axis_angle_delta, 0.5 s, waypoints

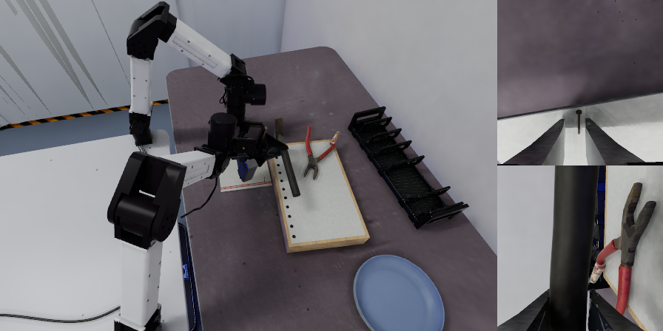R 407 48 136, 97 -10 -20, -19 9 -98, 21. L 299 194 16, -12 -33 -94, 95 -31 -1, 12. Camera 209 -374 719, 13 55 -82, 97 -23 0

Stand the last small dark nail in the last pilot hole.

right position: 0.0 0.0 0.0; rotation: 0.78 -0.60 0.19 0.1; gripper: 0.0
left position: 0.3 -0.1 0.6; rotation: 0.29 -0.72 -0.63 2.6; gripper: 0.0
